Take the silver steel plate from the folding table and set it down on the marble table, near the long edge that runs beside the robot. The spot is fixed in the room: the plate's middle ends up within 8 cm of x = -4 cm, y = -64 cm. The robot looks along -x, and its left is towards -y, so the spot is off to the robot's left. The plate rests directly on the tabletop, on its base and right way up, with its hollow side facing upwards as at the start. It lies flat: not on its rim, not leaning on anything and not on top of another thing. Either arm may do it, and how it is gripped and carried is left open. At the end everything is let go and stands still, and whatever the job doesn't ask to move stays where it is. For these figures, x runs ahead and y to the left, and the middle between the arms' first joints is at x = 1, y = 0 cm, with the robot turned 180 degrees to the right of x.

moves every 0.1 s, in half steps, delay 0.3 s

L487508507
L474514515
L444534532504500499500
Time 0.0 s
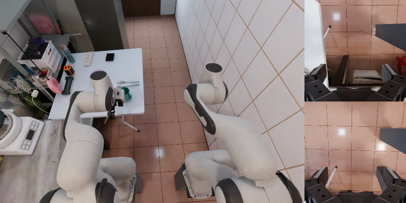C558 R562708373500600503507503400085e570631251 L438710363499600498506498400085e445630246

L423546545510500501500
L405562556518500502491
L400568558525500502491
L398576562530500499471
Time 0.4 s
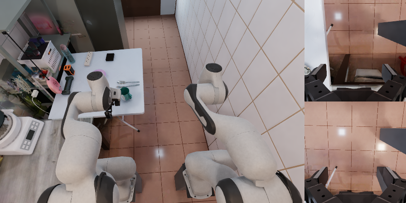C558 R562708373500600503507503400085e570631251 L428716368499600502506502400085e444628252

L400578563532500500478
L409582568532500500462
L415584570531500501472
L426588567525500502479
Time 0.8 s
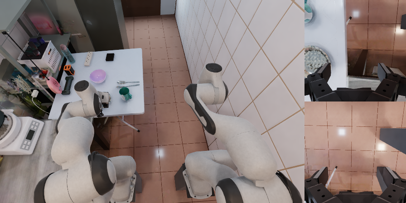C558 R562708373500600503507503400085e570631251 L406731381499598522507522403063e440625266

L433588565519500500488
L457574556511502499500
L475542538506502500500e518516594
L473552533506500502500e529522601
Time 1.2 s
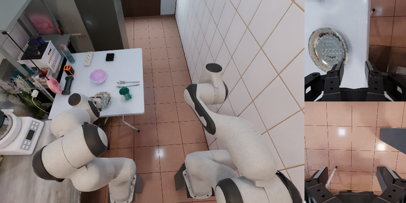C558 R562708373500600503507503400085e570631251 L391749392498593538507538408032e434624288

L484546524
L494534525
L498514514
L497504503
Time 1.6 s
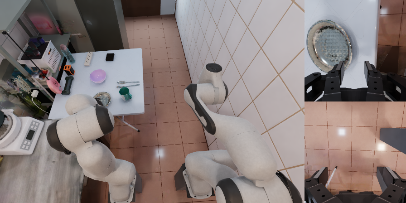C558 R562708373500600503507503400085e570631251 L387757398498591541507541409032e435626305

L498498499
hold
hold
hold
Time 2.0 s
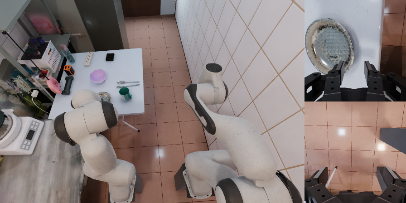C558 R562708373500600503507503400085e570631251 L386760400498591541507541409032e437629312

L502512507
L501526515
L500552532
L499568544
L499566544
L497556537
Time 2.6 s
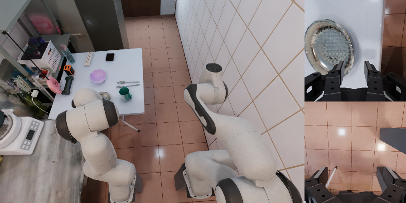C558 R562708373500600503507503400085e570631251 L387763402498591541507541409032e438630316

L497536524
L495526515
L497520510
L499518510
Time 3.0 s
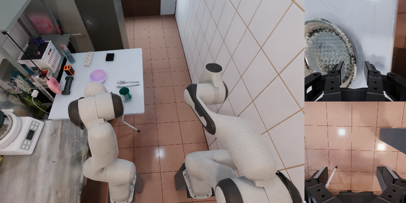C558 R562708373500600503507503400085e570631251 L387777410498591541507541409032e440639330

L498512508500500500468
L498506506500500500468
L497500501500500500471
L500502500500500500481
